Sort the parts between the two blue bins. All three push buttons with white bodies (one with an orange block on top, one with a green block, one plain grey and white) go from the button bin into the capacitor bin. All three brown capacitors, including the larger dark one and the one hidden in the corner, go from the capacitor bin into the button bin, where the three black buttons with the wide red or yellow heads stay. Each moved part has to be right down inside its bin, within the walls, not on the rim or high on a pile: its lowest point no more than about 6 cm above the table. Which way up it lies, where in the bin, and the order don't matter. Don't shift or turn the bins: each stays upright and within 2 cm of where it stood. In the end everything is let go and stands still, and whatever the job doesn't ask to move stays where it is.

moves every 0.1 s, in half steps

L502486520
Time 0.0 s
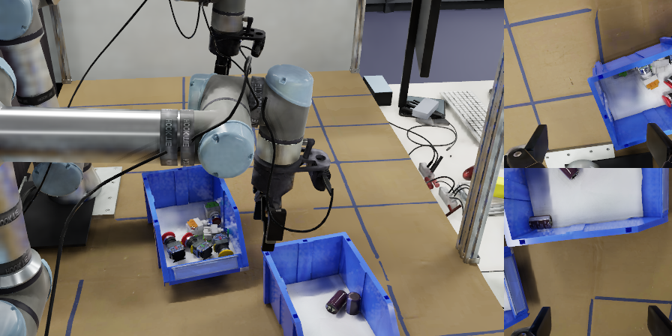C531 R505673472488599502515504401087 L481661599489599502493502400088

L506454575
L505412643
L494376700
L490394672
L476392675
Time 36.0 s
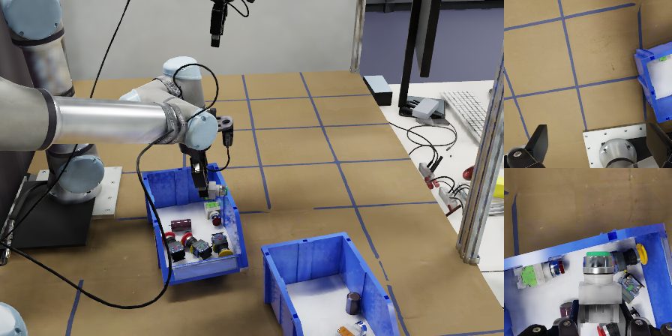C531 R473702553512599501504500400036 L478639634489599502493502400088

R661498372500486502490
R690498335500484502490
R653498362500486502490
R660498336500486500490
R661498316500484500490
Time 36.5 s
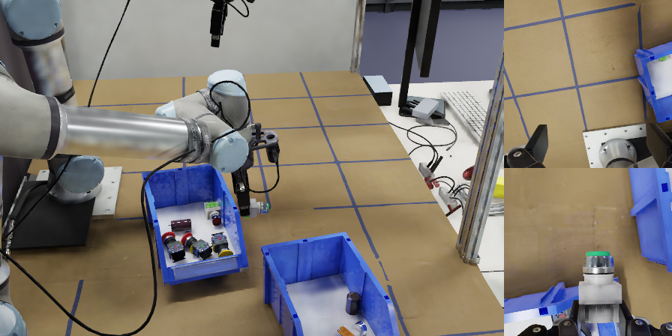C531 R499701531511599501512500401036 L478639634489599502493502400088

R665496288500484500490
R628498328500486500490
R619496321500486498490
R602498330500488498490
R589498339500488498490
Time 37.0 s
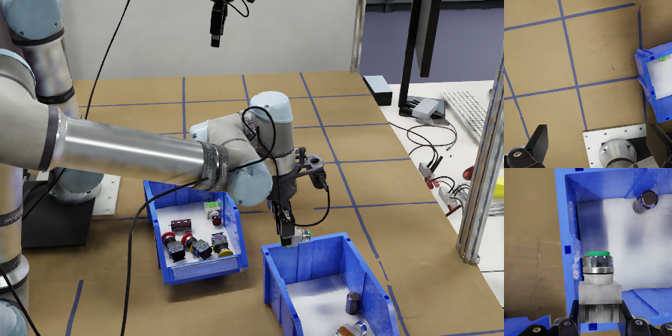C531 R520700504512599502519500402036 L478639634489599502493502400088

R569498367500490498490
R546498407500494500490
R527500444
R514500471
R507500487
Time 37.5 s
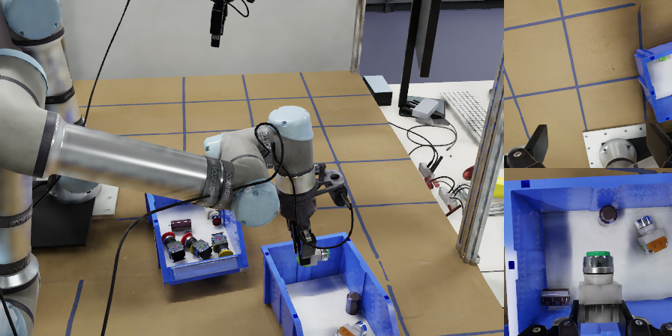C531 R526700490512599502522500402036 L478639634489599502493502400088

R502500494
hold
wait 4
R508520497
R528570482
R547634462
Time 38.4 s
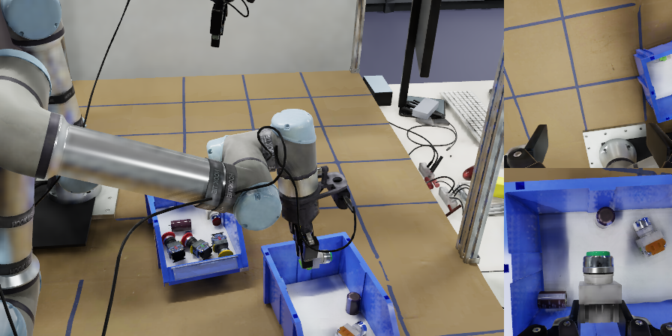C531 R528703489512599503522500403036 L478639634489599502493502400088

R557692442
R553714434
R539690439
R524636456
R510584471
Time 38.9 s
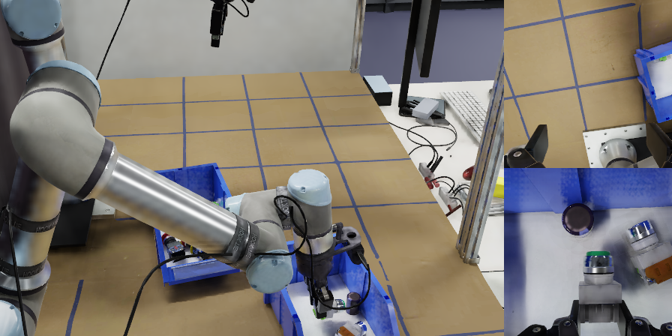C531 R535729481512599503522500403036 L478639634489599502493502400088

R503546484
R501524492
R498512496
R498506498
hold
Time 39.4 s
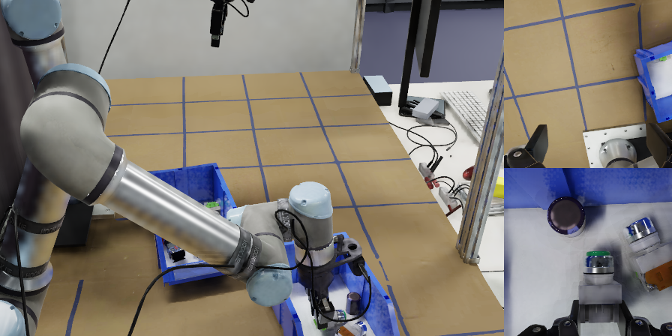C531 R536734479512599503522500403036 L478639634489599502493502400088

hold
hold
R500498502500500500514
R500498502500500500512
R500488500500500500512
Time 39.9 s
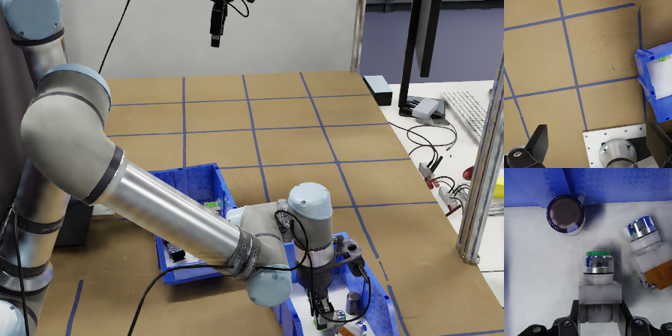C531 R536734479512599503522500403038 L478639634489599502493502400088

R498478500500500500512
R498456502500500498509
R500436502
R532416523501492484500
R563400543500486474500
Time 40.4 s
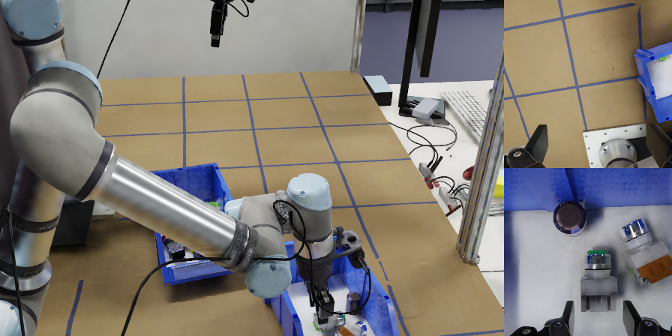C531 R536728480513599503523500403048 L478639634489599502493502400088

R586398559501480466500
R599400568499478460500
R578424554501482468500
R555448539500488478500
R532472523499494488500
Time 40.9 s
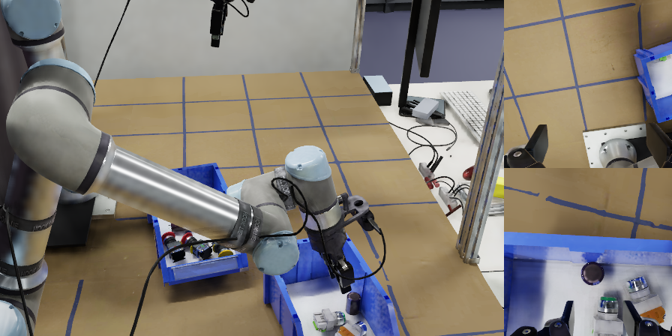C531 R547715488529596505531495405048 L478639634489599502493502400088

R517486511500496494500
R510492505
R506496502
R504498502
hold
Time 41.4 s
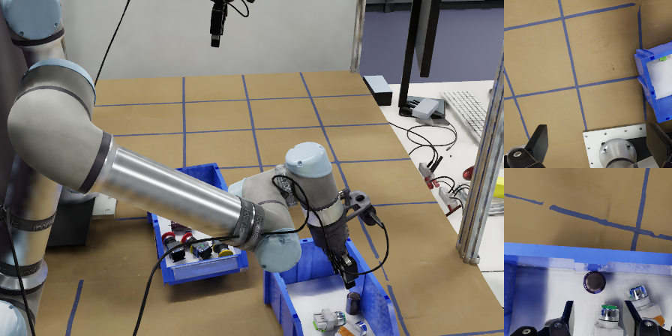C531 R549714489531595505533495406048 L478639634489599502493502400088

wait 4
R502512500
R506522500500500504500
R510534501502498504500
R512538501502498506500
R514542501502496506500
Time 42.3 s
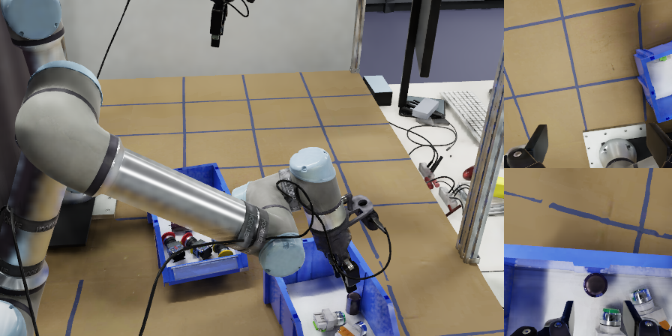C531 R550717489529595506533496406048 L478639634489599502493502400088

R514544501502496504500
R514544501
R514544503
R514544503
R514544503
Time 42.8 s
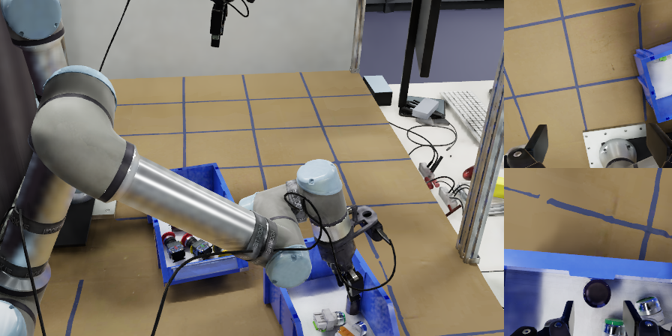C531 R552724489527596507535497406048 L478639634489599502493502400088

R514546503
R514546503
R514546503
R514546503
R510534503502500500460
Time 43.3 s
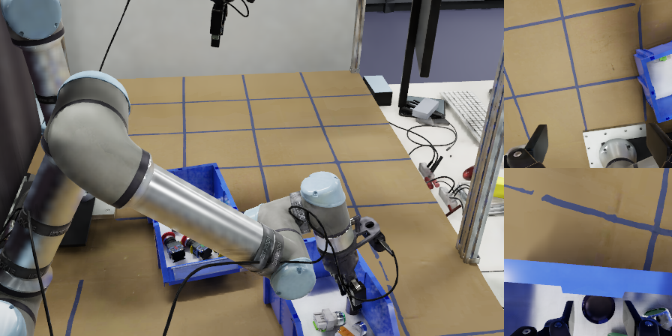C531 R554731490527596507535497406048 L478639634489599502493502400088

R508522503502500500460
R504512502500500500460
R502506500
R502502500500500500465
R500502500500500500471
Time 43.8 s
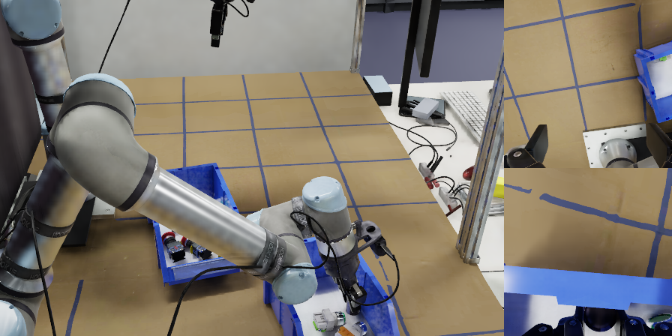C531 R555733490527596507535497406029 L478639634489599502493502400088

R500500500500500500471
R500500500500500500471
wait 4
R498490500
R494480500
R488460497
R482440497
R461412513
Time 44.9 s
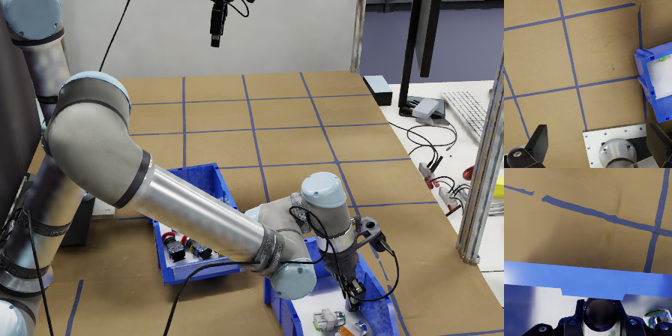C531 R554729490527596507535497406029 L478639634489599502493502400088

R438392527
R416378547
R403370562
R396372568
R396374572
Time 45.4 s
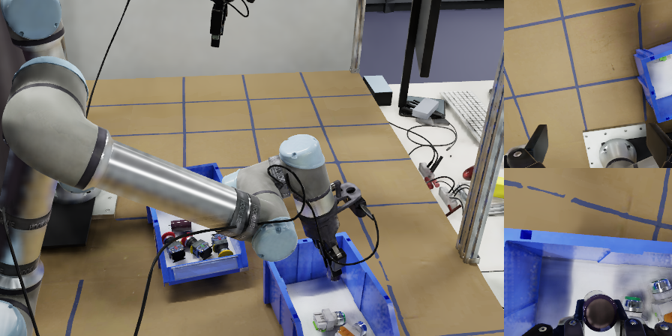C531 R542711497527596508535497406029 L478639634489599502493502400088

R419406554
R445438536
R468464520
R483482509
R492492503
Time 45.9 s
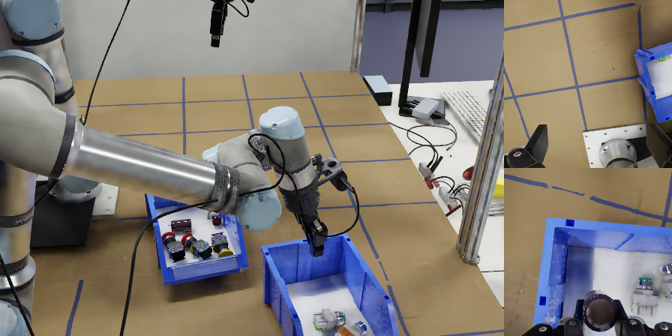C531 R535702502527596507535497406029 L478639634489599502493502400088

R494496502
hold
hold
hold
hold
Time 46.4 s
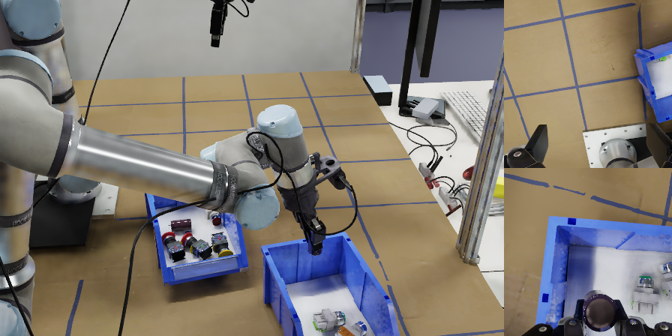C531 R534702502527596507535497406029 L478639634489599502493502400088

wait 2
R493500517
R465498565502498502490
R421496632
R366492700504496504490
R382492675
R337488710504496504490
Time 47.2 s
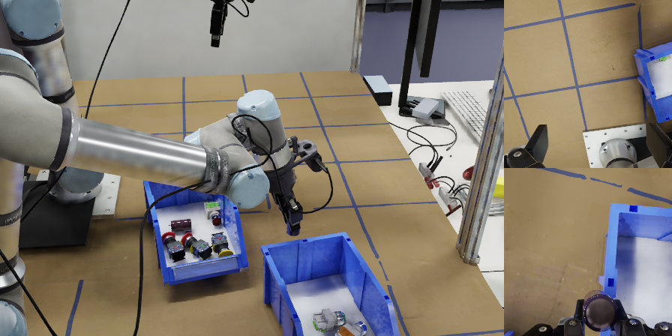C531 R523701519526596509536499407029 L478639634489599502493502400088

R373490654
R329486683502496502490
R292484698502494502490
R325486661
R303486661
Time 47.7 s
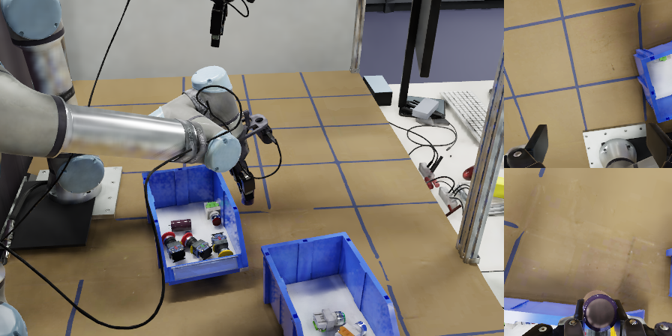C531 R496700549524597510538500408029 L478639634489599502493502400088

R310486637502496500490
R337488611
R381490579
R426492546
R462494525
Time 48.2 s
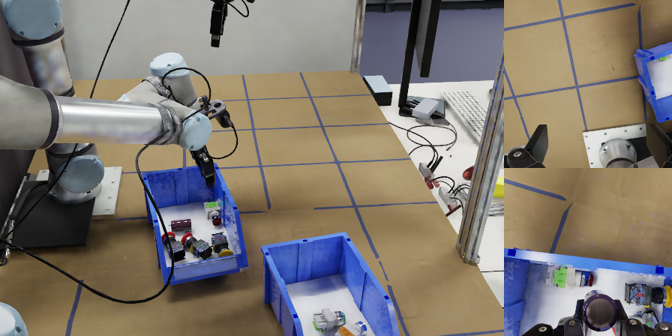C531 R474699564524597511540501408029 L478639634489599502493502400088

R483494513
R493496507
R498496504
R500496502
hold
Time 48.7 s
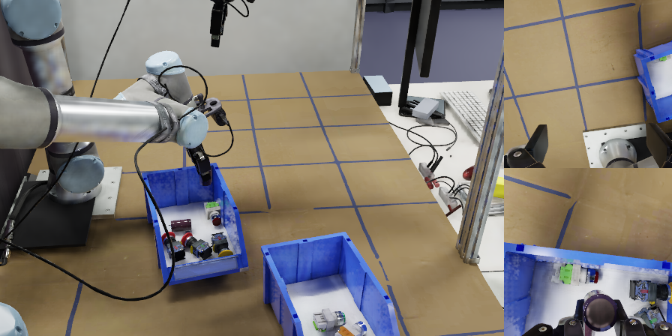C531 R473698565524596511540501408029 L478639634489599502493502400088

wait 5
R497520508
R486570527
R468636548
R447694560
R435718561
R436694547
